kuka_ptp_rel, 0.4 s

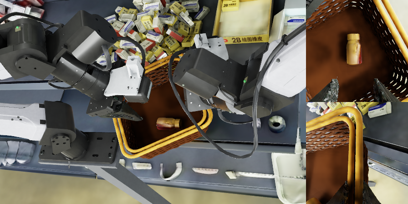R joints 81 83 31 10 21 57, 116 30 73, 47 62 -63, 40 -79 -47, 13. L joints -65 50 38 -57 11 24, 49 126 114, -3 -40 -91, -100 4 1, 38. Camera -255 -194 699, 44 40 -81, 17 -92 -36

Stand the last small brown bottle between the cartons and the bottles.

R: GRIP(0.0)
L: PTP_REL {A1 -0.40, A2 1.13, A3 -0.43, A4 0.93, A5 0.07, A6 -0.42}
L: GRIP(39.3)
